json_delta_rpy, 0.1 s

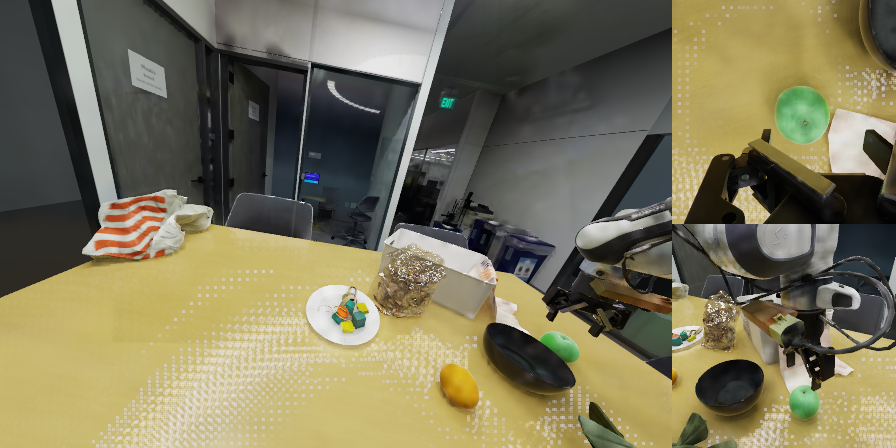R 440 -253 107, -2 -1 -100, 50 86 -2, 88. Camera 87 515 444, 94 -13 -32, -8 -98 17

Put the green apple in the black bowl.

{"arm": {"position": {"x": 0.1, "y": 0.7, "z": -0.1}}}
